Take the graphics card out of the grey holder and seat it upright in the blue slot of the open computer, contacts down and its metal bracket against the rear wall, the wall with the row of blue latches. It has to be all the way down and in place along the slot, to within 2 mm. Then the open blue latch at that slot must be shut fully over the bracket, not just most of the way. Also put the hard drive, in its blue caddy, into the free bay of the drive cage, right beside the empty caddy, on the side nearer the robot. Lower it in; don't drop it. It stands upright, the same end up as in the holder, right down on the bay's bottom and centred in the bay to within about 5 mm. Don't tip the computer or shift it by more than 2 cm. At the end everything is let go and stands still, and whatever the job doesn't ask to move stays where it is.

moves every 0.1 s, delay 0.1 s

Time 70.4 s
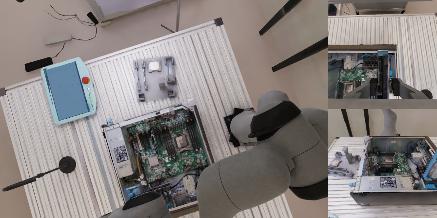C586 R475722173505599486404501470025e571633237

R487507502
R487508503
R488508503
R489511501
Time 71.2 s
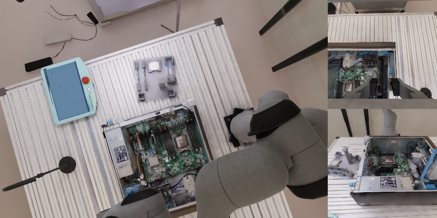C586 R473723175505599486404500471025e570633237

R493520497
R494522495503500501490
R496524494505500501490
R496526493505500501490
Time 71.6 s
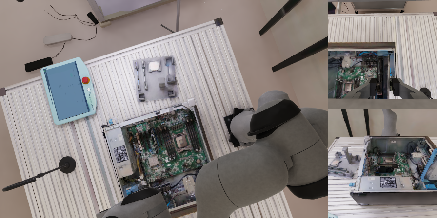C586 R473723175504599486404500471025e570633237

R497527491506500501490
R497529491506501501490
R497530491506501501490
R498532490506501500490
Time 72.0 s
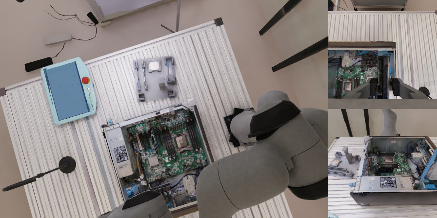C586 R474723174502599489405499470025e571633236

R498533490506501500490
R498534490506501500490
R498536490506501500490
R500500500500500500490
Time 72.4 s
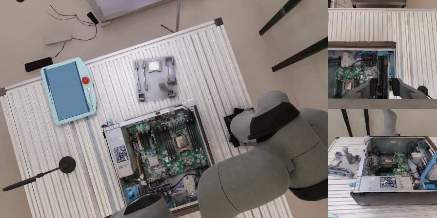C586 R474724173501600492405498470025e571633236

R500500500500500500490
hold
hold
hold
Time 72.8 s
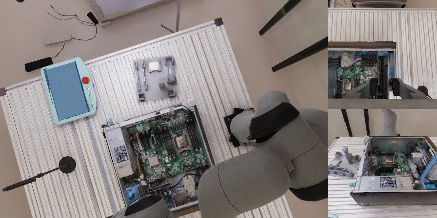C586 R475724172500600492405498470025e571633236

hold
R500496500
R500493500
R499489500497500498490
R498487500494501495490
R497489501495501495490
R495492502497501497490
R495495500
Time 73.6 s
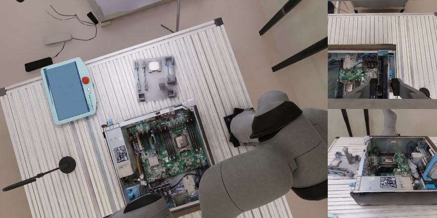C586 R475721172503599488404499471025e572633236

R497497498
R498497498
R498497498
R497498498
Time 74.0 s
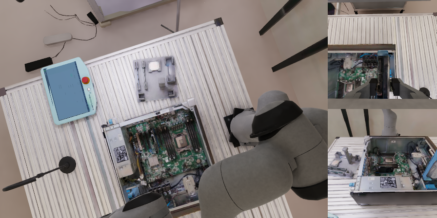C586 R475721173504599487404500471025e572633237

R497499498
R498500498
R498502499
R498503499
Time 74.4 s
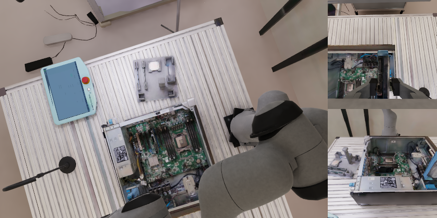C586 R474719173504599487404500471025e571633237

R498503499
R498503499
R498503499
R498502499
R498501499
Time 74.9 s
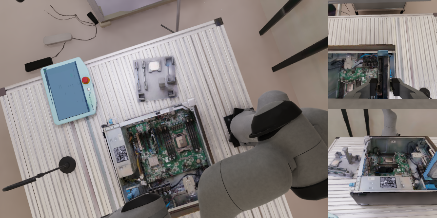C586 R474720172504599487404500471025e571633236

hold
hold
hold
hold
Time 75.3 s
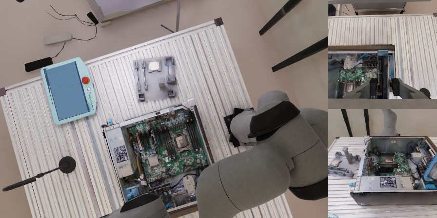C586 R474720172505599487404501471025e570633236

hold
R501503500
R500506500
R500506500
R500509500
R499510501
R499509501
R497507502
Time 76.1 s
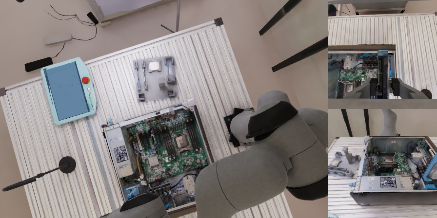C586 R474722172506599487404502471025e569633236

R495506503
R493504504
R492504505
R492505507
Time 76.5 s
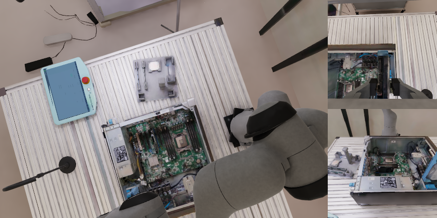C586 R473723173506599487404502471025e569634236

R493506508
R494508507
R496511505
R497511504
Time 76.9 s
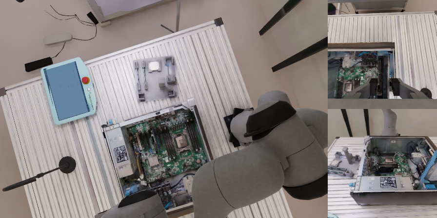C586 R472723174505599487404501471025e569634236

R498514503501500502490
R498517502
R499518502
R500500500500500500490
hold
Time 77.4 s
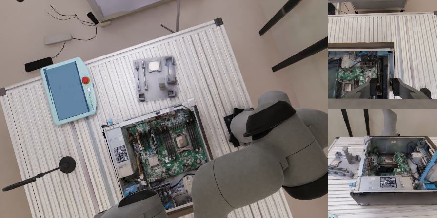C586 R472723174505599486404501471025e568634236

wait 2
R501497499
R501494499
R503494496499500500490
R505495494
R507497493498500500490
R508498493497500499490
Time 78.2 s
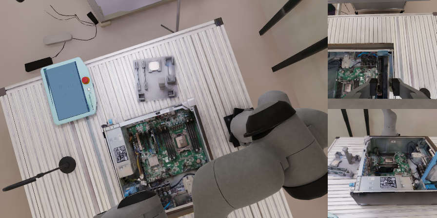C586 R472722173505599486404501471025e568634236

R509499493
R508499494
R507500497
R506500498
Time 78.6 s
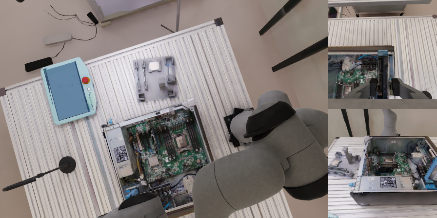C586 R473722171506598484404501471025e569634236

R505500500
R505500500
R505500500
R505500500
R505500501
R504500501
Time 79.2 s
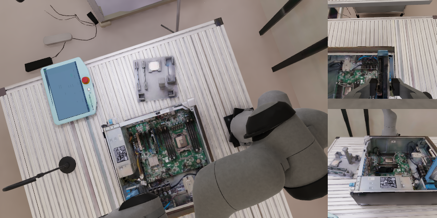C586 R473722171506598483404501470025e569634236

R503499502
R502498502
R501497502
R501497502
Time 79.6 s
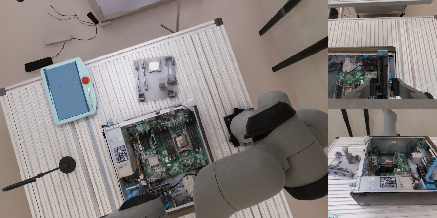C586 R474722170507598483404501470025e569634236

R501498502
hold
hold
hold
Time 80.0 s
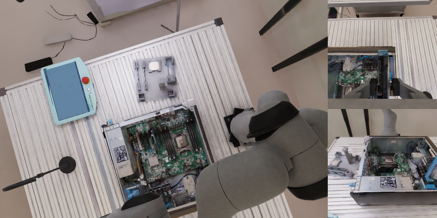C586 R474722171506598483404501471025e570633236

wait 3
R499503499
R499504500
R499506500
R499508501499500500490
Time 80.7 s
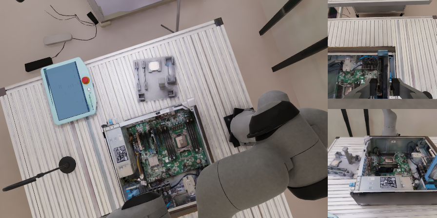C586 R474722171506598483404500471025e570633236

R499508501
R499509501
R499506500
R499504499
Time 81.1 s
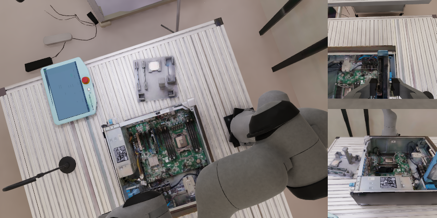C586 R475724172505598483404500472025e570633236

R498503499
R498502499
R498502499
R498502499
R498502499
R498502499
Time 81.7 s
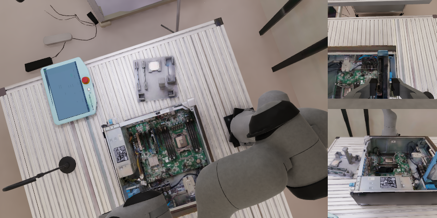C586 R475724172505598483404500471025e570633237

R498502499
R496502499
R494502500
R492502500
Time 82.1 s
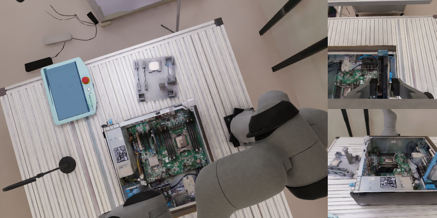C586 R475724172505598483404500471025e570633237

R491501501
R491502503
R492502504
R493503503
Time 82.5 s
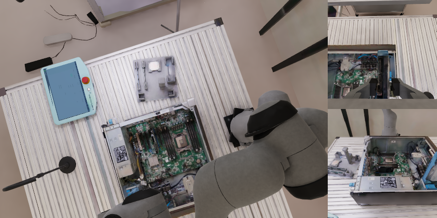C586 R474725173505598482404500471025e569633237

R494504502
R495506502
R496508501501500501490
R497509500503500501490
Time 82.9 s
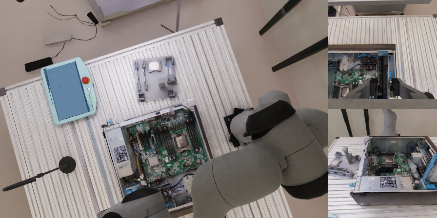C586 R473726173505598482404500471025e568634237

R499510499504500501490
R500508499504500501490
R501508498505500502490
R502508496506500503490
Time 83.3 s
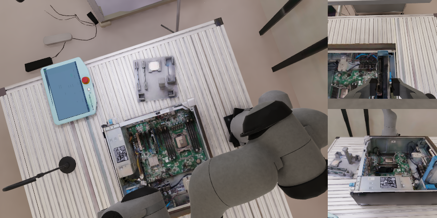C586 R473729173506598482404500471025e567634236

R502507496507500503490
R503508495507501502490
R503508495507501502490
R502508495507501502490
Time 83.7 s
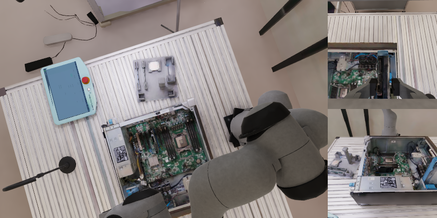C586 R473731172505599485405500470025e566635236

R502509495507501503490
R502509495507502503490
R502508495506502503490
R501509496505502502490
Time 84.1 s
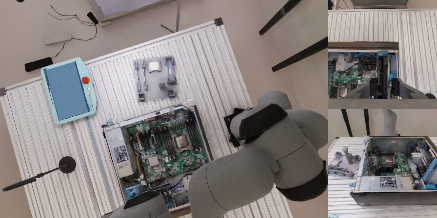C586 R474733171504599488405500470025e565635235

R500510497505501502490
R500511498504501502490
R500512498504501502490
R500511498504501502490
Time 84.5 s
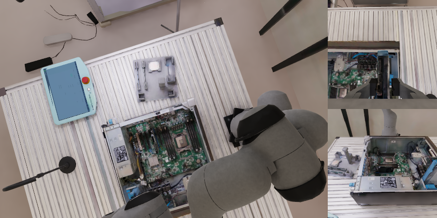C586 R474735170504599489405500470025e564636235

R500510498504501502490
R500510498504502502490
R500510499504502502490
R500511499504502502490
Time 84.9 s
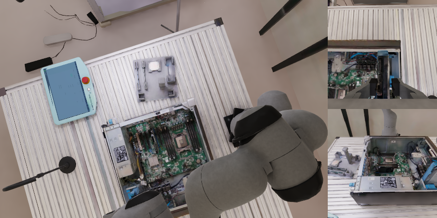C586 R474738170504599489405501470025e563637234

R500511499504501502490
R500511499504501502490
R500511499504501502490
R500511499504501502490
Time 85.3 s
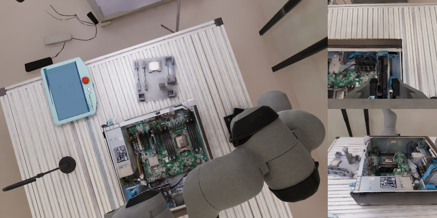C586 R475741170504599489405501470025e562637234

R500511499504501502490
R500511499504501502490
R500511499504501502490
R500511499504502502490
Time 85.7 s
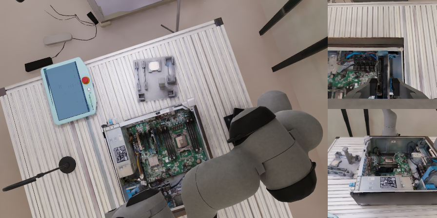C586 R475743170504599489405501469025e561638234

R500511499504502502490
R500512499504501502490
R500511500504501502490
R500511500504501502490
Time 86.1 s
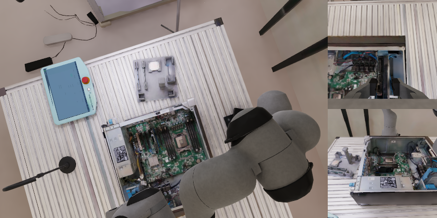C586 R475746170504599489405501470025e559639233

R499511500504501503490
R499511500504501503490
R500512500504501502490
R500511500504501502490
